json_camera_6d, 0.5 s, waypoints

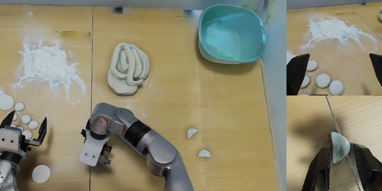R -150 176 789, -30 71 64, -94 -33 -7, 28. L -313 59 729, 14 -82 56, 97 22 8, 82. Camera 839, 15 -24 -96
{"right": {"position": [-0.150, 0.176, 0.789], "rotation": [-0.166, 0.625, -0.763, -0.940, -0.334, -0.068], "gripper": 0.028}, "left": {"position": [-0.313, 0.059, 0.729], "rotation": [0.188, -0.532, -0.826, 0.972, 0.221, 0.079], "gripper": 0.082}}

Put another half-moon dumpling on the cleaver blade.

{"right": {"position": [-0.149, 0.179, 0.793], "rotation": [-0.171, 0.628, -0.759, -0.942, -0.329, -0.060], "gripper": 0.017}, "left": {"position": [-0.313, 0.059, 0.729], "rotation": [0.188, -0.532, -0.826, 0.972, 0.221, 0.079], "gripper": 0.082}}
